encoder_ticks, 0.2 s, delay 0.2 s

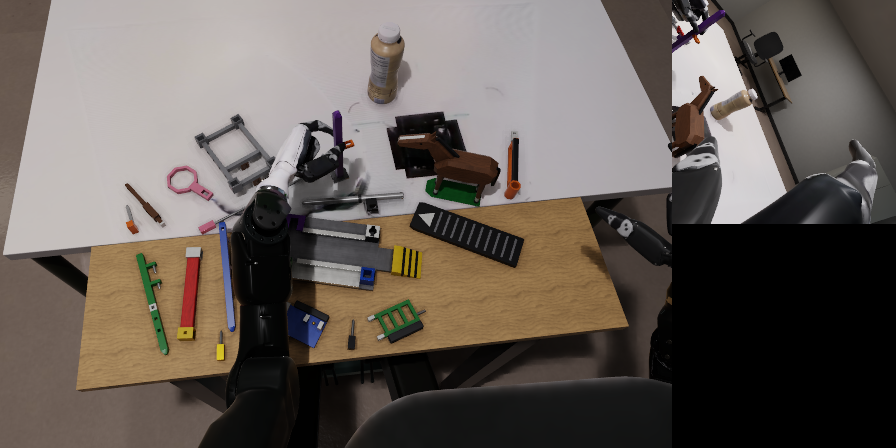R joints -7 -34 -16 -22 -14 0 -7, 426 -340 317, 85 53 -1, 25 -38 89, 100, tips 0 60 173, -2 170 174, -14 100 120, -32 100 119, -50 102 118. L joints -47 -6 14 23 38 17 -28, 615 16 176, 30 -92 -24, 95 30 5, 11, tips -1 105 161, -4 137 172, 7 102 116, 26 106 115, 44 111 111. Camera 117 64 872, 44 -3 -90, -8 -100 0
1965,1658,1861,1799,1889,2046,1969,100,0,60,173,-2,170,174,-14,100,120,-32,100,119,-50,102,118,1515,1982,2205,2305,2480,2236,1733,11,-1,105,161,-4,137,172,7,102,116,26,106,115,44,111,111

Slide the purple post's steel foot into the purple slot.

1965,1658,1861,1799,1889,2046,1969,100,0,60,173,-2,170,174,-14,100,120,-32,100,119,-50,102,118,1538,2087,2238,2266,2399,2139,1528,0,-1,105,161,-4,136,172,7,102,116,26,106,115,44,111,111
